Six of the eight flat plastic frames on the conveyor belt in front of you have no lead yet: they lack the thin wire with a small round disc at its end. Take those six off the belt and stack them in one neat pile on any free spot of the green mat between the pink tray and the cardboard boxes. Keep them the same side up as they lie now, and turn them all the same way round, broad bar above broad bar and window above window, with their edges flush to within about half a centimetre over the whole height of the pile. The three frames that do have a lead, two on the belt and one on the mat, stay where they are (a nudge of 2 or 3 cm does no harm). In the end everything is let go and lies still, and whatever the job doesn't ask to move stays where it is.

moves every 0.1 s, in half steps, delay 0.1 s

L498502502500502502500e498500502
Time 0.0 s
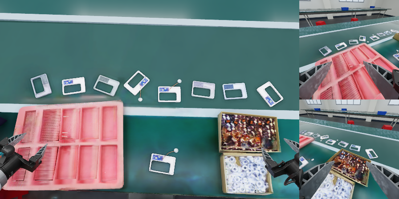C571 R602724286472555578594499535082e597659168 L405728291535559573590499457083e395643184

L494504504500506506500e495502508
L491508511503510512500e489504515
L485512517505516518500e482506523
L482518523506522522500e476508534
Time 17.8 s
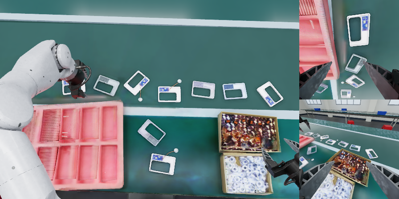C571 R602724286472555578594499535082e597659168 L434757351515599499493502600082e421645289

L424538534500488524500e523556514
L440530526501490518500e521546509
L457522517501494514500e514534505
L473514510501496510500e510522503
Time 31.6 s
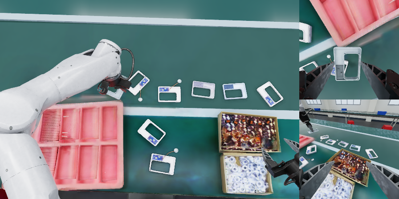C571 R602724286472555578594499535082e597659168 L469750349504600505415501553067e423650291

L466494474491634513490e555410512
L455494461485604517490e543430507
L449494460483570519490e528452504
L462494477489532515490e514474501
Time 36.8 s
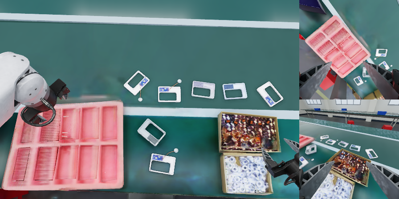C571 R602724286472555578594499535082e597659168 L429703309500600500563500577082e408598245

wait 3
R502502500500498498500e502498502
R512510501497494492500e511496509
R524520502493490484500e524490520
R536528505490484477500e536486533
R545534511488478471500e545482547
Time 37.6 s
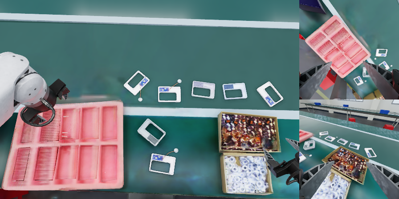C571 R606728287473561574591491541082e601658172 L429703309500600500563500577082e408599245

R555538516485472465500e552480560
R564540523483466459500e557480574
R569540535483464455500e558480586
R570538547483460455500e555482600
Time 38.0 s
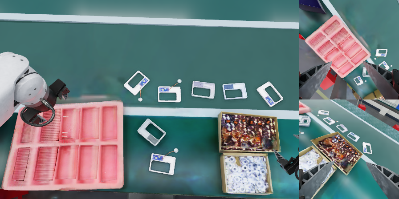C571 R620736291478576561574472561082e611654186 L429703309500600500563500577082e408599245

R568538557481456453500e552486613
R567536571480454451500e543492623
R556534584481452453500e533500630
R547532595481452453500e522508635
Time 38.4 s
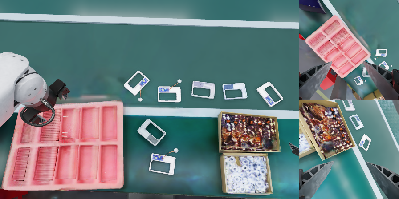C571 R635743303491589544539463584082e619653208 L429703309500600500563500577082e408599245

R534532606483452455500e510514638
R516534609483454459500e496522639
R502536610481456461500e484530636
R488532613483458463500e471534630
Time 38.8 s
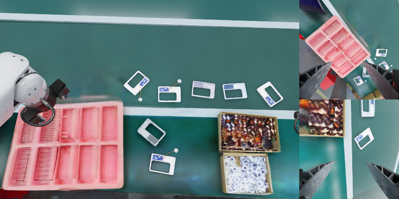C571 R642749323509595531497469595082e619656234 L429703309500600500563500577082e408599245

R472534610486460467500e460540619
R461540597486464469500e452542608
R452540588486468473500e445544596
R445540574486472475500e440544585
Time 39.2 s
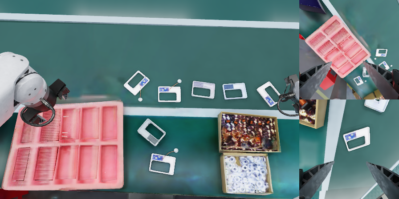C571 R638755342524594526467483593082e611664255 L429703309500600500563500577082e408599245

R442538564488476479500e441542572
R442536552489478483500e442538560
R449532540489482487500e447532548
R456526527491486491500e456526535
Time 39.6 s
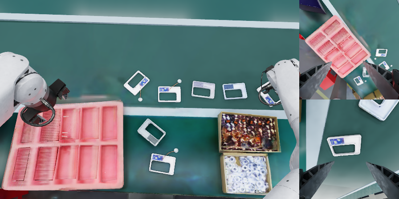C571 R629762353534591523452496588082e601671267 L429703309500600500563500577082e408599245

R465520519493492492500e468520524
R479514510496496494500e479512514
R488506505e492506505
hold
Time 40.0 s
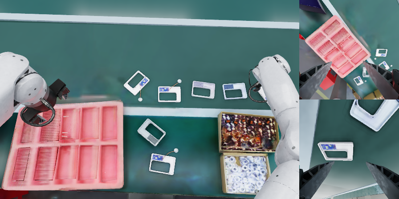C571 R624764356536591522448500586082e596674272 L429703309500600500563500577082e408599245

hold
hold
hold
R502514498500498500460
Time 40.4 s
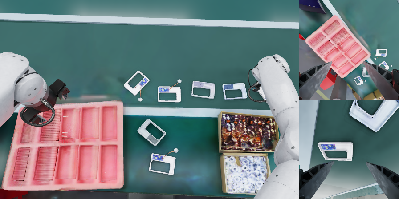C571 R624764356537591522448500586082e595674272 L429703309500600500563500577082e408599245

R502526500500498502460
R502532498500498502468
R500520498500498500488
R498518498
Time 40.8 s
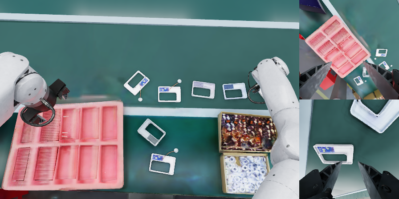C571 R625769355536591522447500585038e593676273 L429703309500600500563500577082e408599245

R498520500
R498520500
R500512500
R500506500500500500471
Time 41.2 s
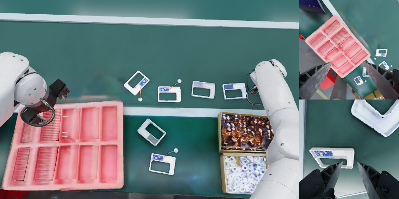C571 R624772356536591522447500585038e591678273 L429703309500600500563500577082e408599245

R500502500500500500471
R500502500500500500484
R498500500500500500494
R498480500500500500494
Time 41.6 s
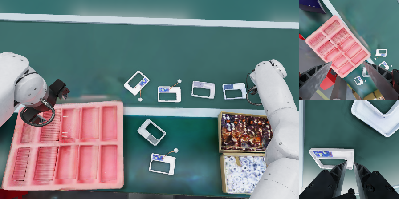C571 R625772356536591522447500585016e592677273 L429703309500600500563500577082e408599245

R498460500500500500494
R482426495502494500490
R459404489502488500490
R471434494502492502490
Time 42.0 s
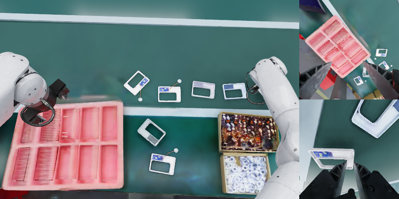C571 R619761353535591523443501582016e598673270 L429703309500600500563500577082e408599245

R496472500
R504494500
hold
hold
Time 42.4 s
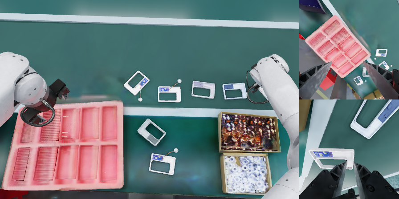C571 R618757354534591524443500582016e601670268 L429703309500600500563500577082e408599245

R486498505e498500502
R445504516502496500490e487502513
R382510529504490500490e470506528
R324512529504486498490e453508543
R277512520502484500490e436510553
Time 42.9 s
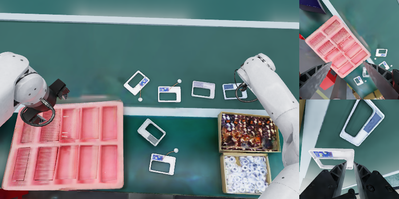C571 R600759357535590527441499581016e596671272 L429703309500600500563500577082e408599245

R244508502502482502490e422510558
R225504474502480502490e410506559
R225500440502478502490e404502555
R239496410500478502490e399500547
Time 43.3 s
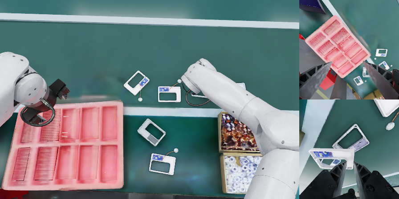C571 R550760352532589531434498575016e580672282 L429703309500600500563500577082e408599245

R263494385498480502490e397498540
R298492370496482502490e400496531
R338490367496484500490e409494523
R379490382496486500490e423492516
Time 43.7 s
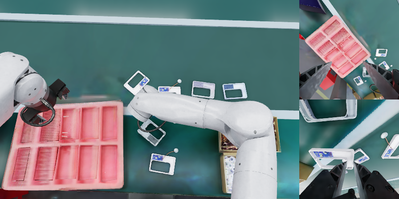C571 R510759327529590532427499568016e563672289 L429703309500600500563500577082e408599245

R415494406496488500490e440492508
R454496443498492498490e464496505
R480498475e484498501
R494498496
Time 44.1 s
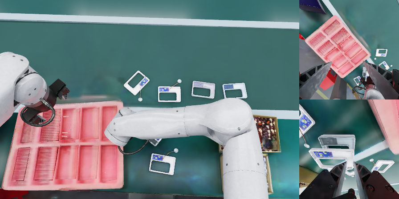C571 R499758314527591532423500564016e553671290 L429703309500600500563500577082e408599245

hold
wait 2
R494508496
R487518493
R487526491
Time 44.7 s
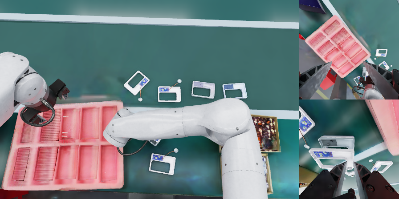C571 R498759314528591532423500564016e552671290 L429703309500600500563500577082e408599245

R489530493e478494502
R494522494e480484505
R498510506
R498508506
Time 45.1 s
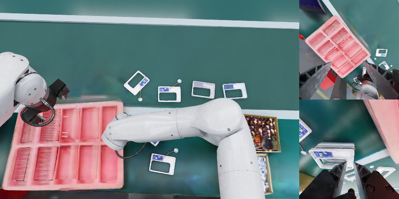C571 R496763313527591532423500564016e549671290 L429703309500600500563500577082e408599245

R500508502502500502522
R500506498500500502522e492486505
R500484498500500500516e495466508
R500456506
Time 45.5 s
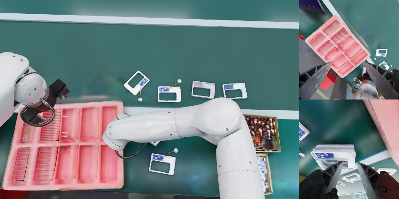C571 R497763313527591532424500565036e549668291 L429703309500600500563500577082e408599245

R521428513502514500540
R546408521500530502540
R534438524502522502533e525442506
R513478513502506500514e504468504
